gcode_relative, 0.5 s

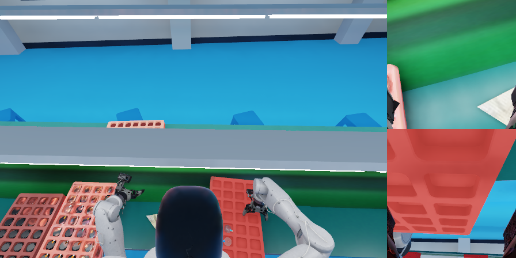R 350 -356 137, -29 6 -96, -9 -100 -4, 121. L 461 355 247, 79 -19 -58, -25 -97 -2, 121. Camera -54 -32 1315, 68 3 -73, 4 -100 -1

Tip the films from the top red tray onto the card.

T1 G91 G1 X-5.1 Y0.8 Z-19.6 A-0.6 B0.0 C0.0 S120.6
